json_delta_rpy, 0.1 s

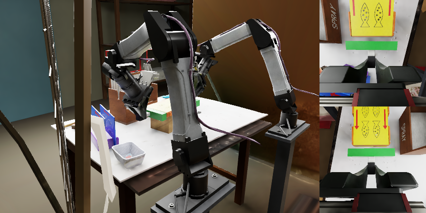R 371 -134 103, -5 79 -62, 100 6 0, 22. L 350 180 103, 5 -64 -76, -100 -7 0, 22. Camera -345 777 427, 68 -67 -31, -71 -71 -1

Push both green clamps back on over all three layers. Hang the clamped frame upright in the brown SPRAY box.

{"right": {"position": {"x": 0.3, "y": 2.5, "z": -0.5}, "grip": 0.08}, "left": {"position": {"x": -0.4, "y": -2.1, "z": 0.0}, "rotation": {"roll": -0.1, "pitch": 0.1, "yaw": 0.1}, "grip": 0.08}}
